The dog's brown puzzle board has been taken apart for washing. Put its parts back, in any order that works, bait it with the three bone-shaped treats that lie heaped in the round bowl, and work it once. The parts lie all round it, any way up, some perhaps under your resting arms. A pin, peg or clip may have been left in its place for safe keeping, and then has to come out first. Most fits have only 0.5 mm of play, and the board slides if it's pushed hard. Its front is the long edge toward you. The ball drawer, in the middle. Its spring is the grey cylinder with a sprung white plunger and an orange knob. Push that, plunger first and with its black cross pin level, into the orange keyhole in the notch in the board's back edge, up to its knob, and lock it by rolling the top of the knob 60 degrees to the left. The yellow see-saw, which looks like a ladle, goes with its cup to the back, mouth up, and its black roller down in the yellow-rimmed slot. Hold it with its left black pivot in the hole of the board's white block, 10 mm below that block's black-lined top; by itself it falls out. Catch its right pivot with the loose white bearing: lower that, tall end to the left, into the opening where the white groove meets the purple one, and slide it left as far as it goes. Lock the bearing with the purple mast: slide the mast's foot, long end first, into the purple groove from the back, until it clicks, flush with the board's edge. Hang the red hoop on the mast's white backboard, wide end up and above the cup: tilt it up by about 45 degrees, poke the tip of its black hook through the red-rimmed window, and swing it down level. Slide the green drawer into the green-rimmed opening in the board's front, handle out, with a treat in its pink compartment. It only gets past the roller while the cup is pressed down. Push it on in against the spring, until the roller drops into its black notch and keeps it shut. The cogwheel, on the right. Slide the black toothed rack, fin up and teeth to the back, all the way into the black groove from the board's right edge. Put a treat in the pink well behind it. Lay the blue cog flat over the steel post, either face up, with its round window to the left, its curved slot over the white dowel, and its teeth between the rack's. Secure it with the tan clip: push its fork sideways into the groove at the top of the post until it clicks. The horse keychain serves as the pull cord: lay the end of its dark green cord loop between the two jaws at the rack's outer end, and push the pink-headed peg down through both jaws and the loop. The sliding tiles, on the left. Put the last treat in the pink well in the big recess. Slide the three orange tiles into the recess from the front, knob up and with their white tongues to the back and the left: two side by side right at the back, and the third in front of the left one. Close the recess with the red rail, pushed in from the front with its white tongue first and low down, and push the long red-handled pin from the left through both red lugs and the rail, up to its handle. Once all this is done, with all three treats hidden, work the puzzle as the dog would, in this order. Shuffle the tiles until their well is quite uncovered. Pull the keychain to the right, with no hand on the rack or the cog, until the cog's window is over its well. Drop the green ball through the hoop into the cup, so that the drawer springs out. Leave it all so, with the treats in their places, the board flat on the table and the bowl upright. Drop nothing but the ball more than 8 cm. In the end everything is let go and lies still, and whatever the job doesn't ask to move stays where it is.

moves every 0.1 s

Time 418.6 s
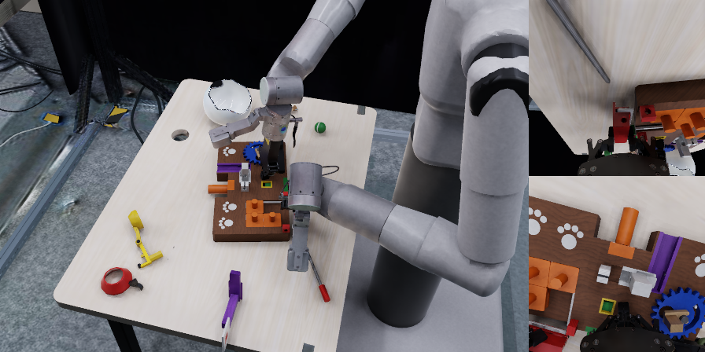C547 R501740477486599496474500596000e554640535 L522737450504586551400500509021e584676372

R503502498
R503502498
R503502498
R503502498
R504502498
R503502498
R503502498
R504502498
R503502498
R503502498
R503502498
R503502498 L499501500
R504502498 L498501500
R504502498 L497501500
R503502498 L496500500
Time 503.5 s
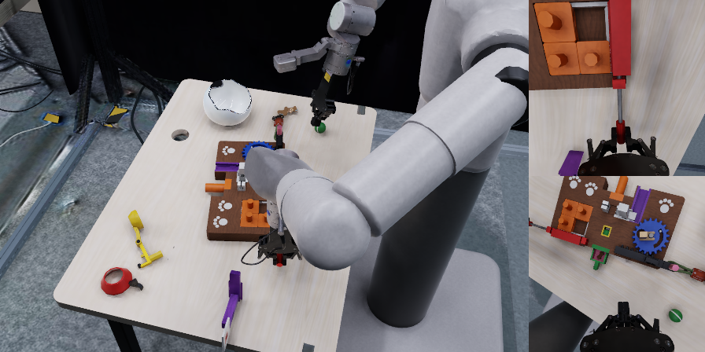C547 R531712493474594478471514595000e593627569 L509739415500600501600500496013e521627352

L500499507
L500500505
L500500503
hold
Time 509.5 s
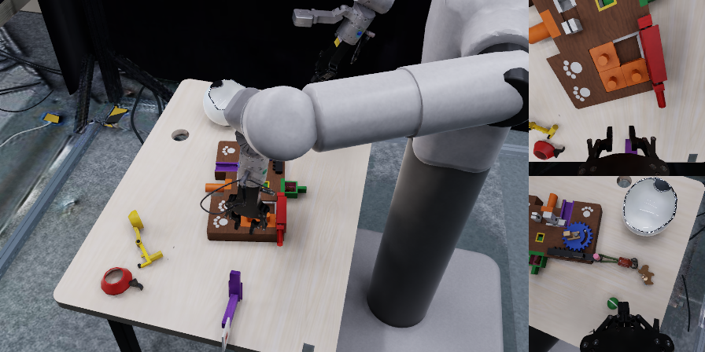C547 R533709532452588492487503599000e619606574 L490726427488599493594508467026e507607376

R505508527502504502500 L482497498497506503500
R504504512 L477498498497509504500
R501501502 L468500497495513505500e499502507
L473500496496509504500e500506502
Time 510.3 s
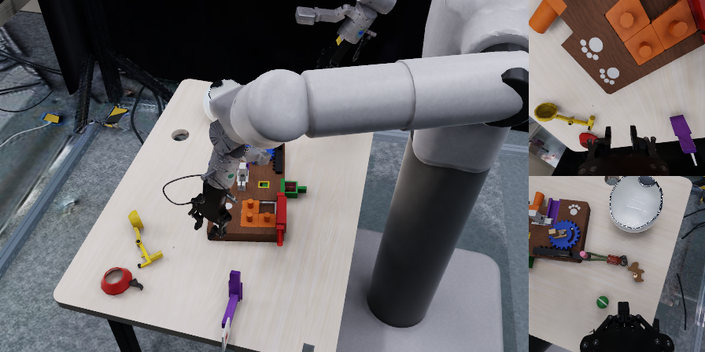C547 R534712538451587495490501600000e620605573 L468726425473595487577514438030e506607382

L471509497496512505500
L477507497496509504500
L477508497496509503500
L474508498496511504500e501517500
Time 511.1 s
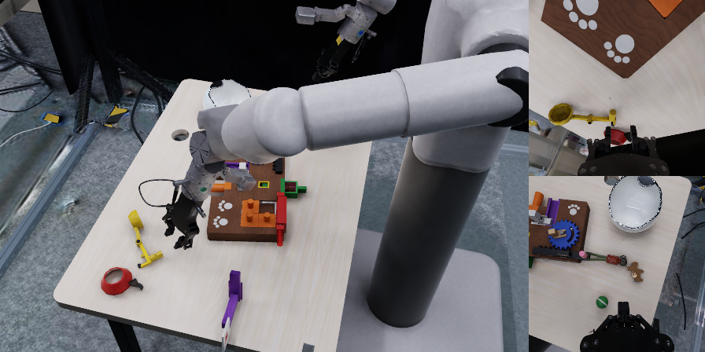C547 R534712538451587495490501600000e621605573 L451731424461591488558514420030e507616384

L487505498498505503500e502512499
L490505499498504502500e502513496
L494505498499502500500
L494503499500502500500
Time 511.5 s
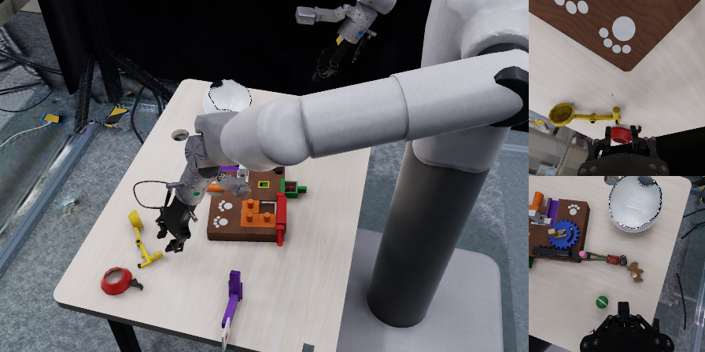C547 R534712538451587495490501600000e621605573 L448733423458590488554513417030e507619384

L495502500500502501500
L495502500499502501500
L495502500
L494502500499502501500e502508498
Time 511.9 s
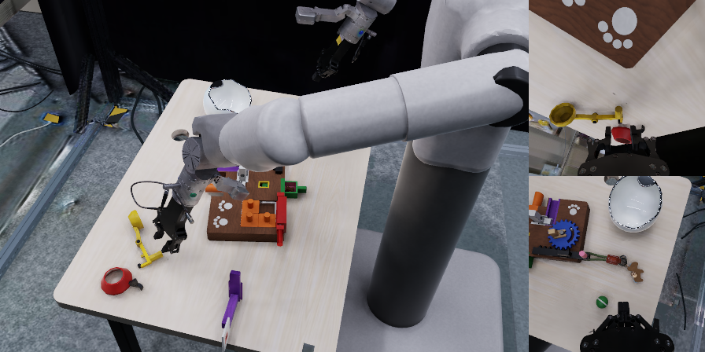C547 R534712538451587495490501600000e621605573 L445733423457589488551513415030e507620385

L496502500e502508496
L500503499
hold
hold
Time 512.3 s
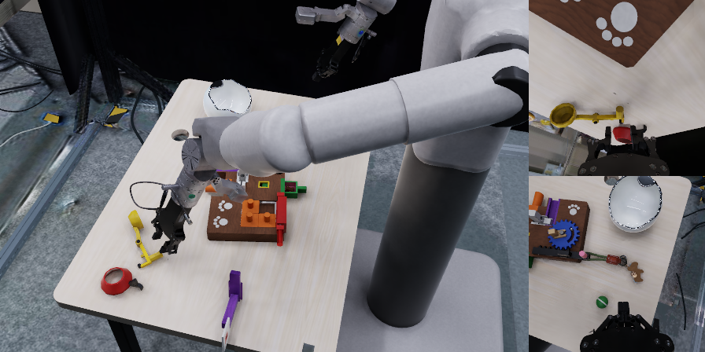C547 R534712538451587495490501600000e621605573 L445734423456589488550513415030e508622384

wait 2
L497508499
L494515499
L495517500
L496514500500501500500
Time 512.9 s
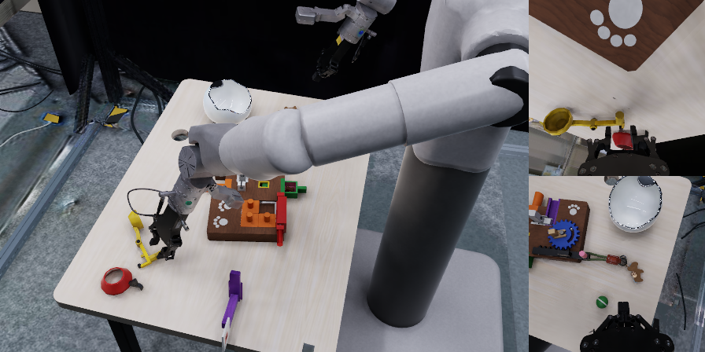C547 R534712538451587495490501600000e621605573 L443739423456589488550513415030e508626386

L498508500
L498506500
L498506501
L498507501
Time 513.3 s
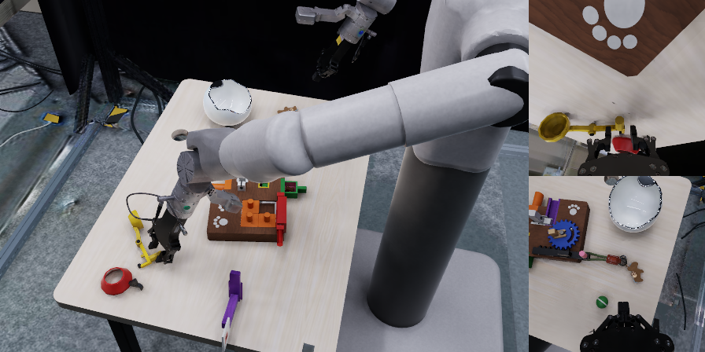C547 R534712538451587495490501600000e621605573 L442742422456589488550513414030e509628388

L498507501
L498506501
L499506501
L498506501
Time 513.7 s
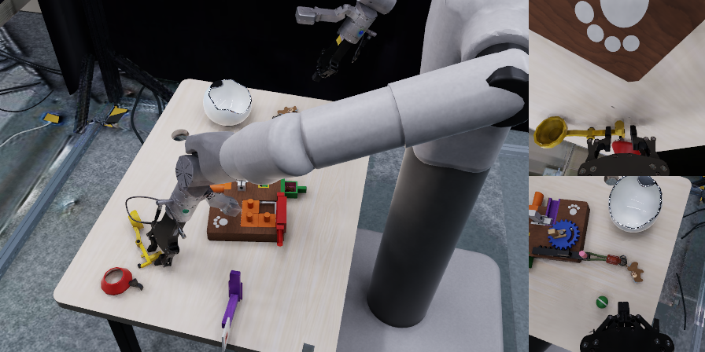C547 R534712538451587495490501600000e621605573 L441744422456589488550513414030e510630389

L499504501
L500501502501500500470
L500500502501500500470
L501500502501500500481
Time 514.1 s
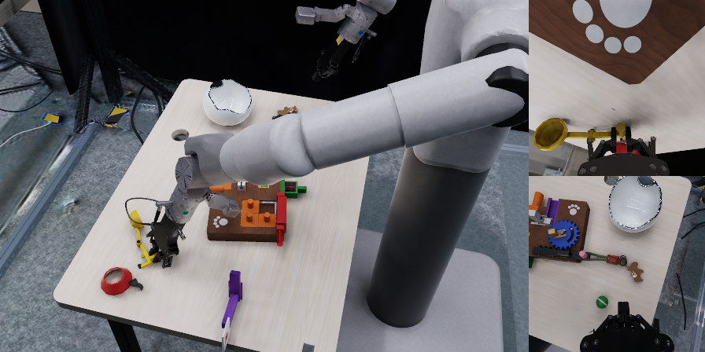C547 R534712538451587495490501600000e620605573 L440745422456589489550514414013e510631390

L501500501500500500488
L501500501500500500488
L500500501500500500488
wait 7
R487502492 L501491501501499500490
R475504485499500498500 L503481502
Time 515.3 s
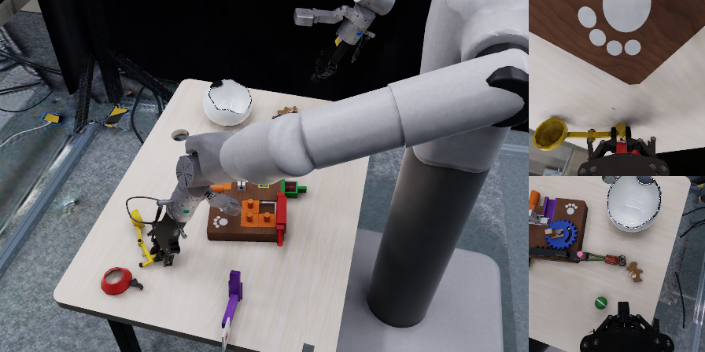C547 R533713538452588496491500600000e618607573 L441743422457589489550514415013e509629389

R469502480498500498500 L501478503502499499490
R467504480499500498500 L506482508505497496490
R466508479499500498500 L512486512508494493490
R468507479498500499500 L513489513509495493490
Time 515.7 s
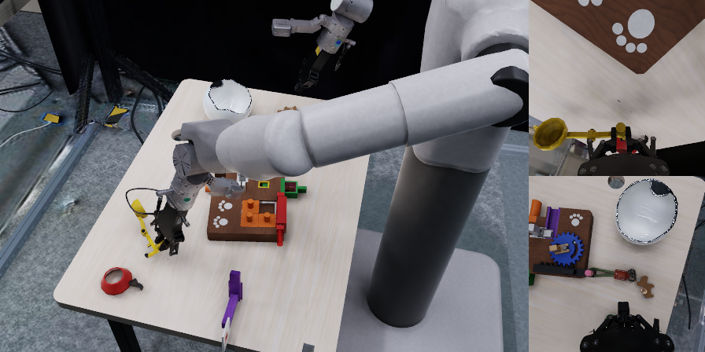C547 R521716531456590495493502600000e607617573 L445737426464593494556516419013e508624384

R470510480498500499500 L512490513509495494490
R470514481498500498500 L514490513509494493490
R472513481 L513490513508494493490
R472514482499500498500 L512490513509494493490
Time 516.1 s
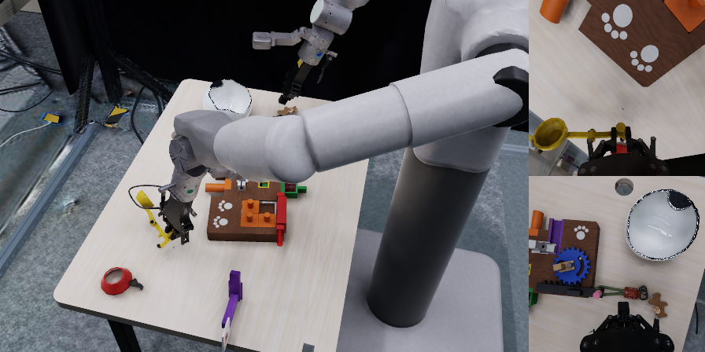C547 R511722526458591494494503600000e596625570 L451734431473596502564519426013e508622380

R472517481499500497500 L514491514510494493490
R473515482e477524484 L513492512508495494490
R484507488e489516490 L516491514509494492490
R496504494 L519489518512492490490
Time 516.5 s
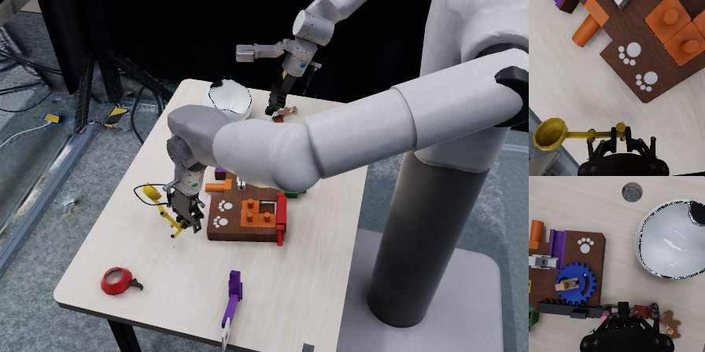C547 R504726521460591494494504600000e589632566 L457730436484598513573521435013e509622376

R501501497 L520489519513491490490e506507483
R499499497 L521491518513491490490e507509483
R499499497 L523493519513491489490
R499499497 L522493518513491489490
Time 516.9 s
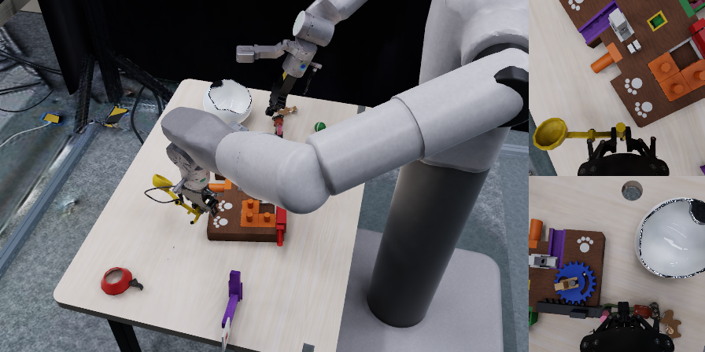C547 R504727521460592494494504600000e589632566 L466727444496595530584519449013e511625370

R499499497 L522493518513491489490
R499499497 L521494518513491490490
R499499497 L521495518513492490490
L522496518513492489490
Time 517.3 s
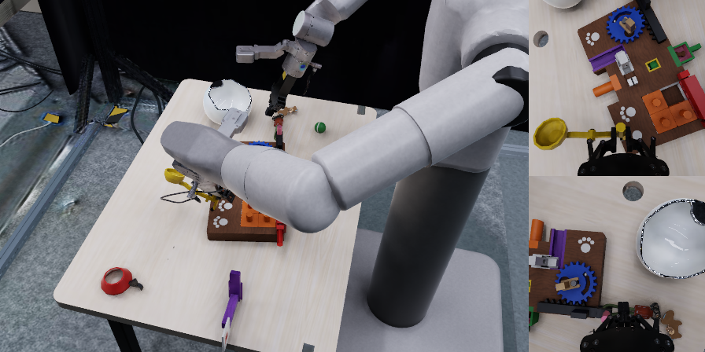C547 R504727521460591494494504600000e589632566 L475724452506588547592514463014e514628366

L521498518513491489490
L521498518513491489490
L522499518512491489490
L522500518512492490490
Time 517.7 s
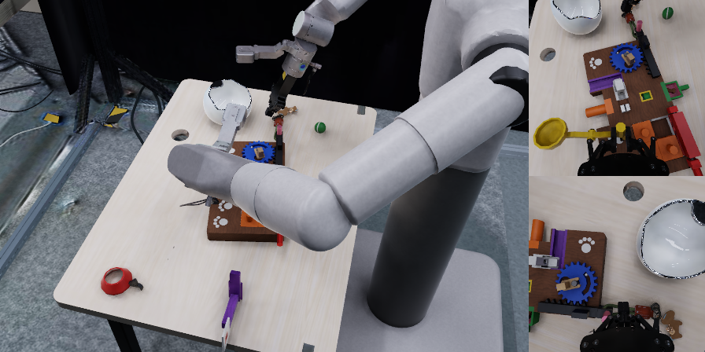C547 R504727521460591493494504600000e589632566 L483723459512577563597504477014e518634363

L523500518513492490490e514520492
L523501517513491489490e515522493
L521501516512491489490
L518501513509493491490
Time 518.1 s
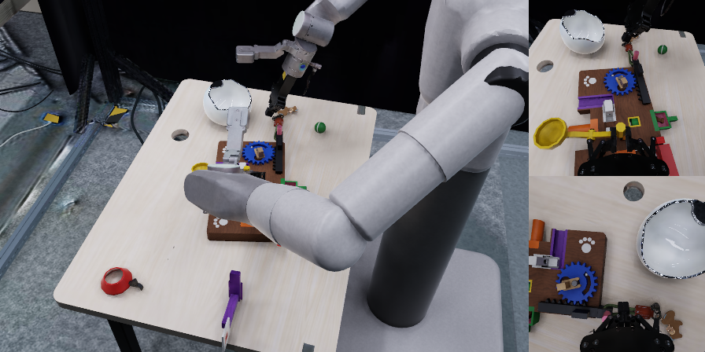C547 R504727520460591493493504600000e589632566 L491724465514564575599494487014e522640361

L514500511508495494490
L508499507505497497490
L507501505504498497490
L506499507504497496490
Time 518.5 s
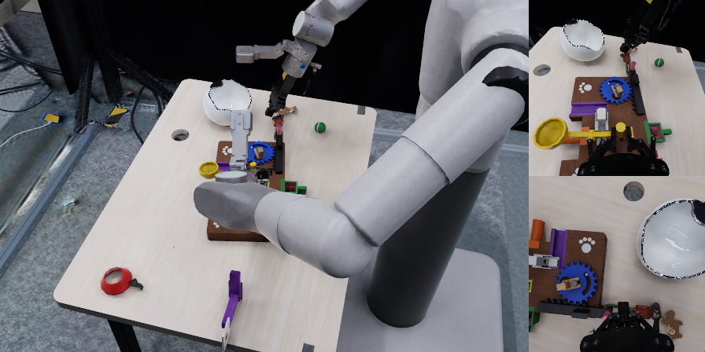C547 R504727520460591493493504600000e589632566 L495724469514557581599488492014e525644360

L506501506504497496490
L505500505503498498490
L504500504503498498490
L504499505503498498490
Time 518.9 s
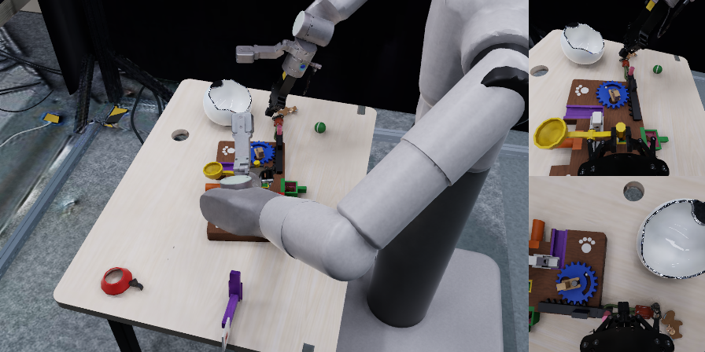C547 R504727520460591493493504600000e589632566 L497724471513553584599484495014e526646361

L504500504502498498490
L503500504502498498490
L503499504
L502499502
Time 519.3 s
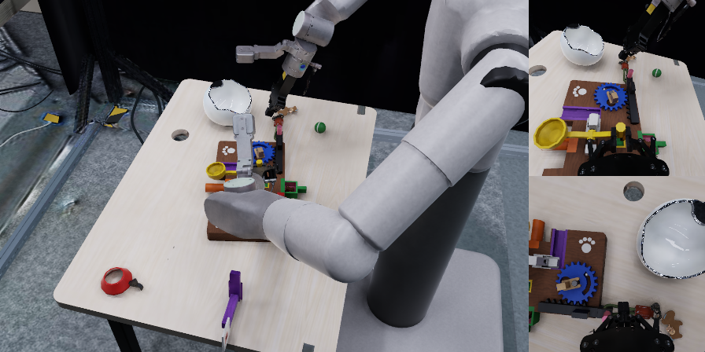C547 R504727520460591493493504600000e589632566 L499724472513551585598482496014e527647361

hold
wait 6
L499503500
L499506500
L500508500
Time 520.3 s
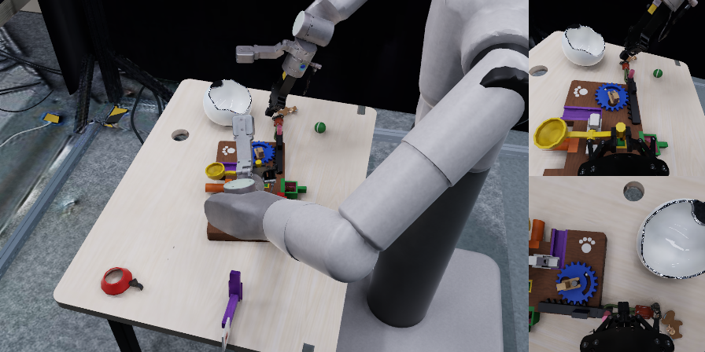C547 R504727520460591493493504600000e589632566 L498725472512550586598482497014e527647361

L502508501
L502509500501501500490
L502508500
L501507499
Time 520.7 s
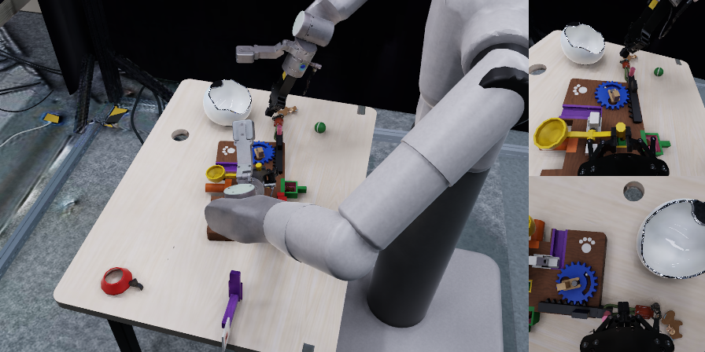C547 R504727520460591493493504600000e589632566 L498728472512549586598482496014e527649363

L501506500
L501507500
L502506500
L502505500
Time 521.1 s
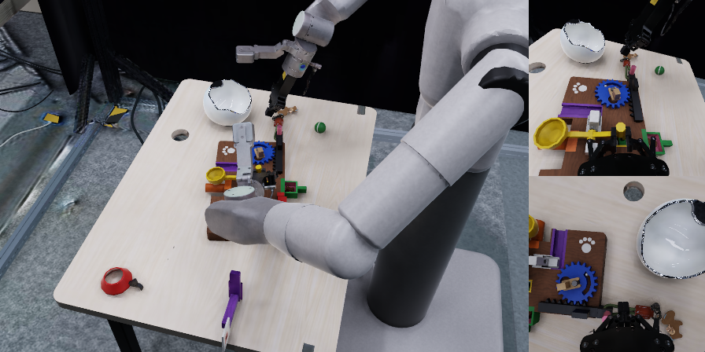C547 R504727520460591493493504600000e589632566 L498729472512549586598482496014e527650364

L501505499
L501504499
L502504499
L503504500
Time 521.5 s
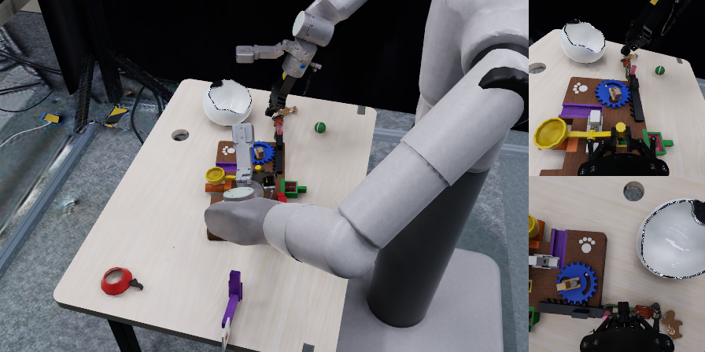C547 R504727520460591493493504600000e589632566 L498730472512549586598483496014e527650364

L503503500
L502503499
L502503499
L502503499
L502503499
L502503499
L502503500
L502503500
L502503499
L502503499
L503504499
L503504498
L502504498
L502504497
L502503497
hold
L500500499
L501500499
hold
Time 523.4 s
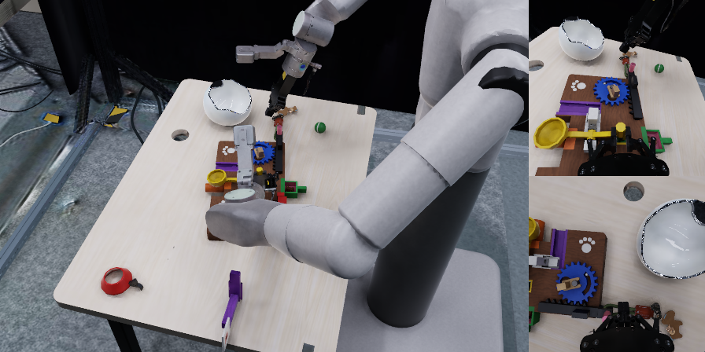C547 R504727520460591493493504600000e589632566 L499731471513549586598482496014e528650364

hold
L499500499
L499500498
L499500498
L498500498
L499500498
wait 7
R494500487495496497500
R488500474490492493500
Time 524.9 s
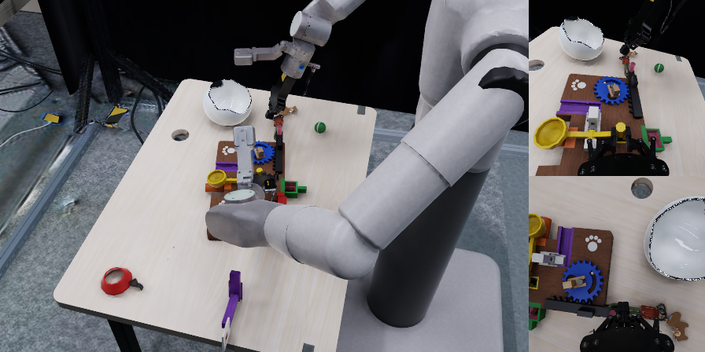C547 R503727516464592487489510599000e586633565 L499731471513549586598482496014e528650364

R481499470489490493500
R479500471489490494500
R480503471489490494500
R482506471490490493500
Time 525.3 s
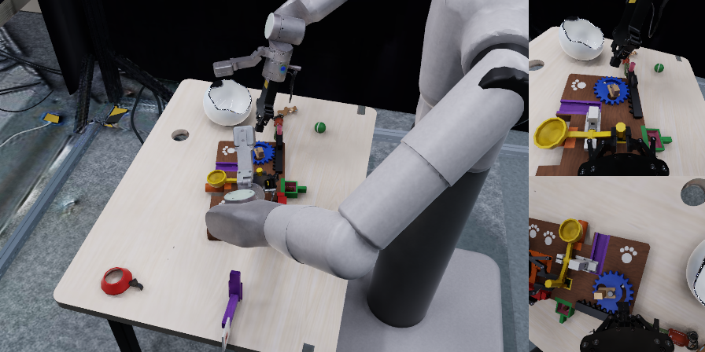C547 R497728504477591466477529593000e575634559 L499731471513549586598482496014e528650364

R483509472491491493500
R484510476492493495500e471508475
R487510481494494496500
R491510485495495496500
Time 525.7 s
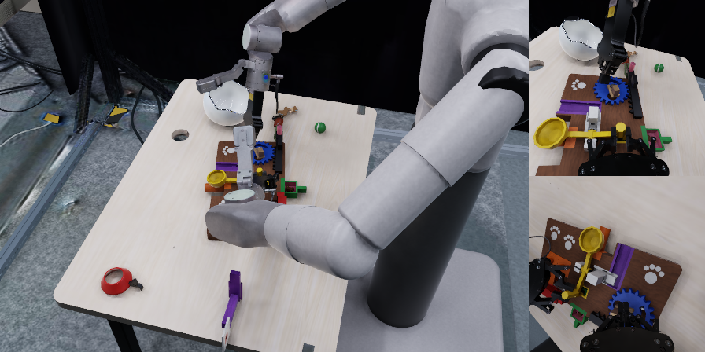C547 R492731494488588454470541586000e565636550 L499731471513549586598482496014e528650364

R493509489497496497500
R494508492498497498500
R495506493498498499500
R495505495498498499500
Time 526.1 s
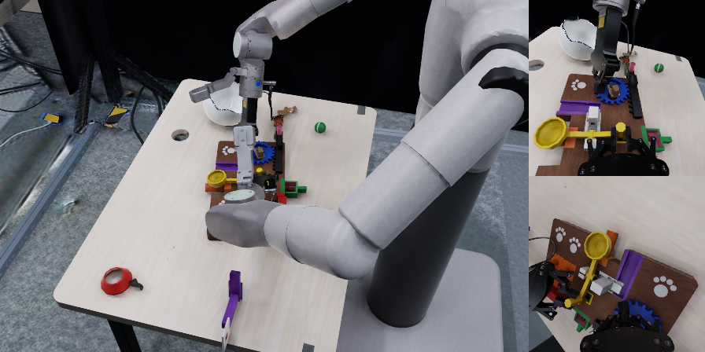C547 R490734490493586449468546583000e559637544 L499731471513549586598482496014e528650364

R496504497
R497504497499499499500
R498503497
R497504498499498499500
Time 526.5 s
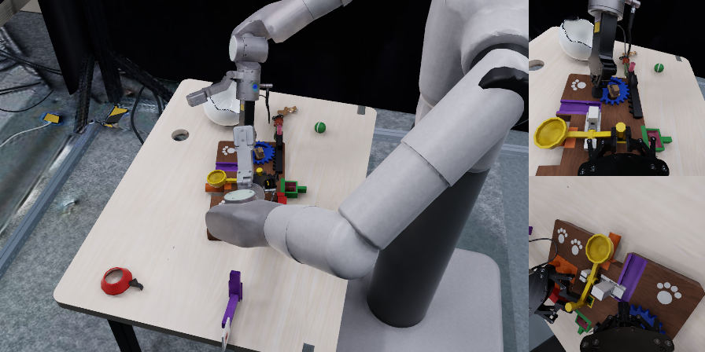C547 R489735489495585447467548581000e557638541 L499731471513549586598482496014e528650364

R497503497
R497503499
hold
hold
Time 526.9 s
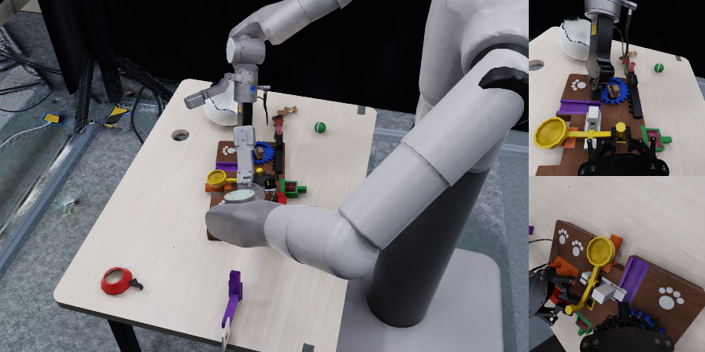C547 R488735488496585447467549581000e555638539 L499731471513549586598482496014e528650364

hold
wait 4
L500500500500499500508
hold
hold
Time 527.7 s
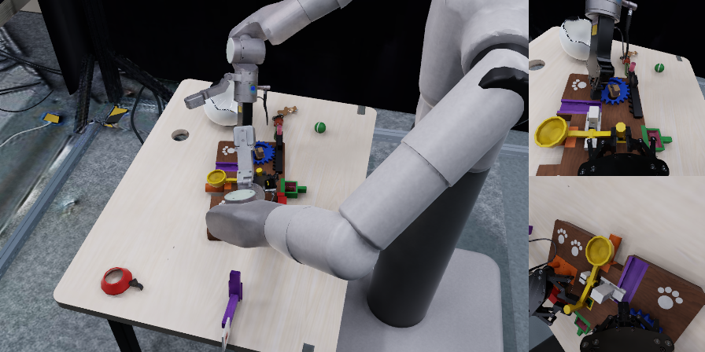C547 R488736488496585447467549581000e555638539 L499731471512549586598482496014e528650363

hold
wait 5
R500503497
R500507494
R501509492
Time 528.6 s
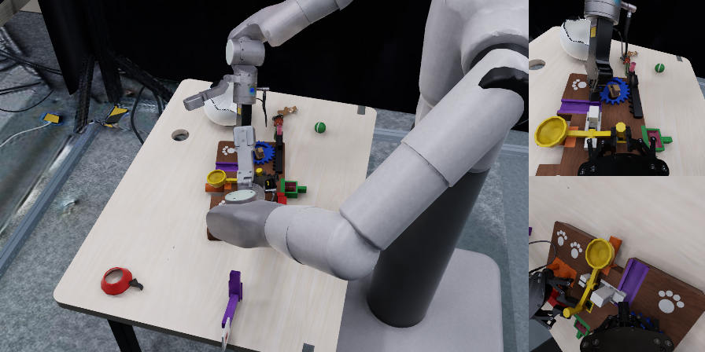C547 R487737487495585447466548581000e555638538 L499731471512549586598482496014e528650363

R503510491
R502507492
R502504493
R501502494
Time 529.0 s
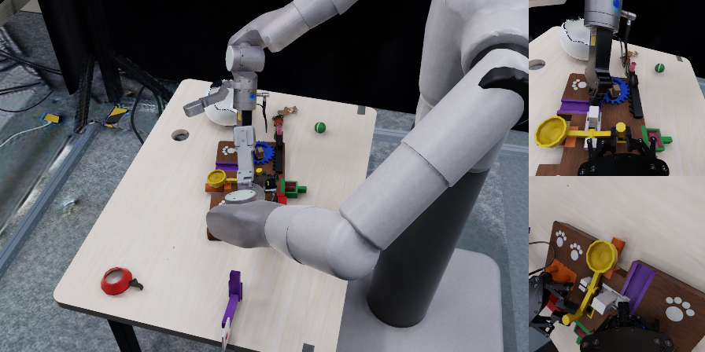C547 R487739485496585448466548581000e554640535 L499731471512549586598482496014e528650363

R502501493
R502501492
R502501492
R502500495
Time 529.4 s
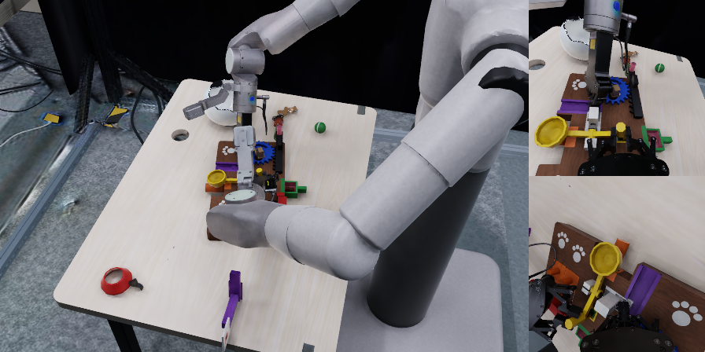C547 R487739482496585448466548581000e554640535 L499731471512549586598482496014e528650363

R502500496
R501500496
R501501497
R501501496
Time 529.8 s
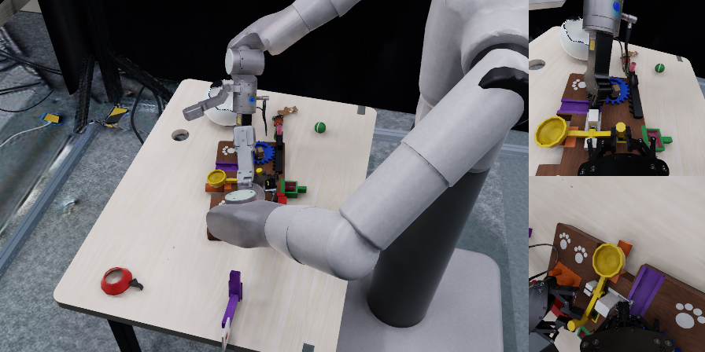C547 R487739482496585448466548581000e554640534 L499731471512549586598482496014e528650363

R502501497
R502501496
R502500497
R502500498
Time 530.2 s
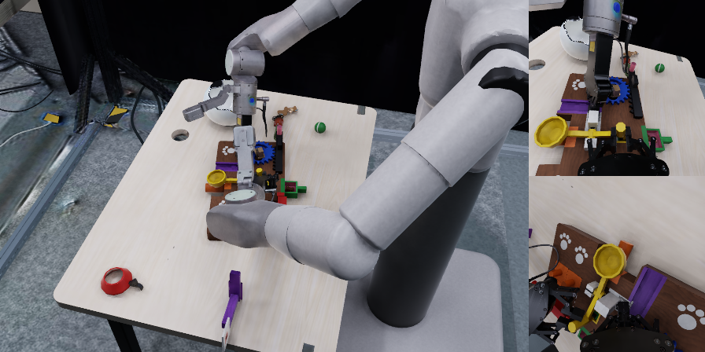C547 R487739481496585448466548581000e554640534 L499731471512549586598482496014e528650363

R502500498
hold
hold
hold
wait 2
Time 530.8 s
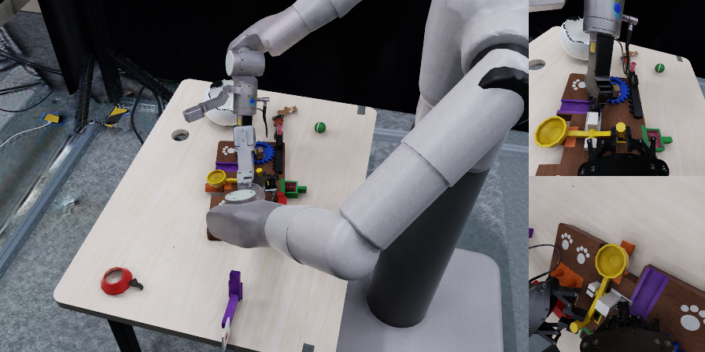C547 R488739480496585447466548581000e554640534 L499731471512549586598482496014e528650363

hold
hold
hold
L500500500500500500514
L500500500500500500514
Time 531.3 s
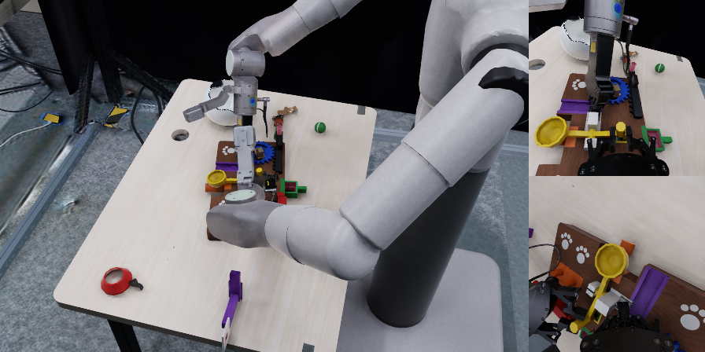C547 R488739480496585447466549581000e554640534 L499731471512549586598482496021e528650363

L500500500500500500510
hold
hold
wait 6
L500498498
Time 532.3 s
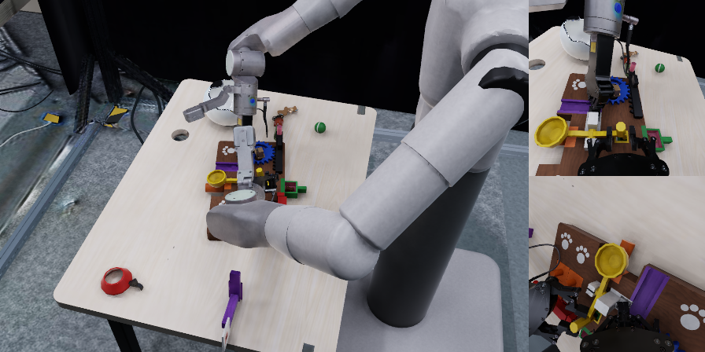C547 R488739480496585447467549581000e554640534 L499731471512549586598482496027e528650363

L500497497
L499496495
L498495494
R500500502 L497488486
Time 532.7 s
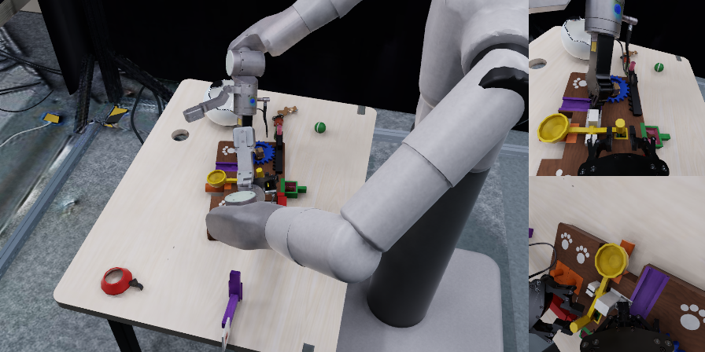C547 R488739480496585447467549581000e554640534 L499729468512549586598482497027e528649361

R500500504 L497483481
R500500505 L496484481
R499496509 L498491490
R499492511 L499496497
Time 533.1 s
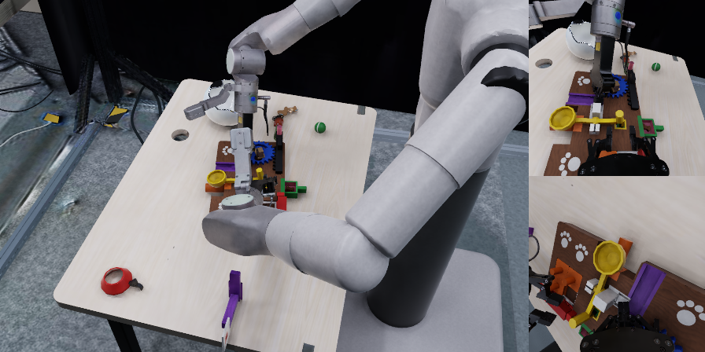C547 R488738482496585447467549581000e554640536 L498725463512550586598482497027e529645356

R498493509 L500498501
R498493507
R499492505
R498492505
